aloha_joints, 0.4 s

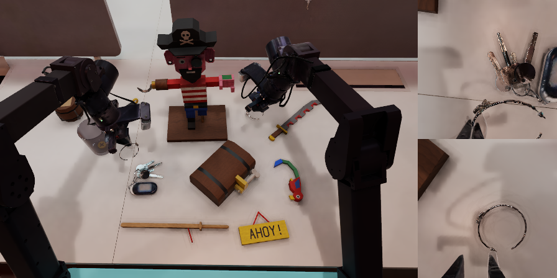R joints 14 133 122 -62 -12 -25, 499 -143 62, 19 27 -94, 66 -75 -8, 17. L joints -8 111 93 -71 13 71, 361 214 78, -7 -23 -97, -98 -18 11, 2. Camera -21 -14 690, 54 2 -84, 2 -100 -1
[-0.139, 1.943, 1.619, -1.231, 0.226, 1.241, 0.02, 0.237, 2.317, 2.138, -1.080, -0.211, -0.435, 0.20]

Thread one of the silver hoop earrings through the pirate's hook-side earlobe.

[-0.133, 1.830, 1.534, -1.214, 0.399, 0.939, 0.00, 0.237, 2.317, 2.138, -1.080, -0.211, -0.435, 0.19]
